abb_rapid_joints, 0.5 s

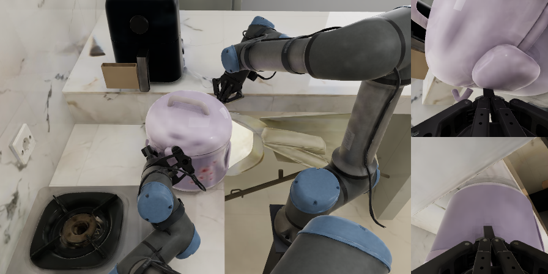R joints -149 -95 -114 -72 128 62, 252 -665 5, 46 45 -77, -78 61 -11, 0. L joints -130 -130 -91 2 55 87, 431 -431 10, 12 -85 -51, -51 39 -77, 1. Camera 279 197 761, 1 -69 -73, -100 -2 0
T_ROB_R: MoveAbsJ [-149.2,-95.2,-114.1,-71.5,128.4,62.0], vmax, fine, tool0;
T_ROB_R: g_MoveTo 0.1;
T_ROB_L: MoveAbsJ [-130.3,-129.7,-90.5,2.3,55.0,86.6], vmax, fine, tool0;
T_ROB_L: g_MoveTo 0.9;

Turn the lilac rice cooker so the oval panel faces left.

T_ROB_R: MoveAbsJ [-150.7,-90.6,-120.5,-64.8,130.4,69.6], vmax, fine, tool0;
T_ROB_R: g_MoveTo 0.4;
T_ROB_L: MoveAbsJ [-128.8,-132.5,-83.9,-6.4,47.0,94.5], vmax, fine, tool0;
T_ROB_L: g_MoveTo 0.0;
